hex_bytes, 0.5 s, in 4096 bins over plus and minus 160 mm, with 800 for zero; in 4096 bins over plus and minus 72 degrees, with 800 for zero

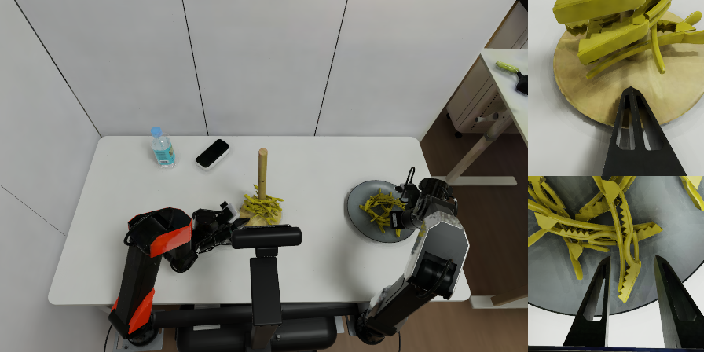R 435 900 417, 2 94 35, 100 -4 3, 29. L -36 938 436, 75 37 55, 58 2 -81, 0. Camera 953, 2 84 54, 100 -2 0

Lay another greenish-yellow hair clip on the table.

7EC7E78D281F81777DB1F800800800800800800FFF
